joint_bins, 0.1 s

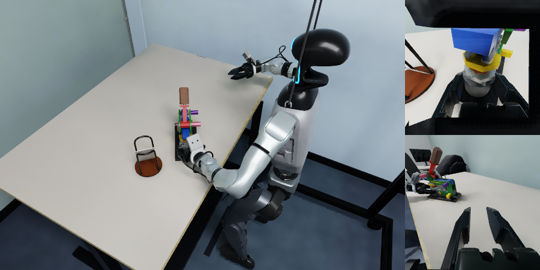R joints -10 -71 6 20 61 -6 58, 320 -235 146, 66 73 -18, 74 -67 1, 29. L joints -25 61 -59 0 -54 -22 9, 320 137 43, 85 -45 -26, -47 -88 0, 54. Camera -94 711 843, 35 -59 -73, -86 -52 1

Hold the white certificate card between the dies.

128 128 128 128 128 128 128 87 128 127 128 126 130 129 132 42
